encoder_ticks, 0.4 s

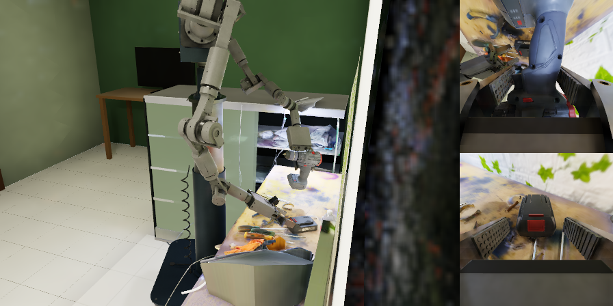R joints -104 88 47 -53 58 -37 -27, 349 -292 45, 80 22 -55, 29 -96 3, 79. L joints 50 107 -38 -53 -60 28 -149, 421 -106 187, 11 -76 -64, 97 23 -11, 63. Torso joints 309. Base. Camera 203 -1498 757, -7 94 -34, 100 7 0
866,3054,2585,1440,2704,1632,1740,79,2621,3270,1613,1450,1365,2368,356,63,309,0,0,2048

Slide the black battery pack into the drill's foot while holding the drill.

897,3068,2583,1489,2690,1627,1768,81,2621,3270,1613,1450,1365,2368,356,22,309,0,0,2048
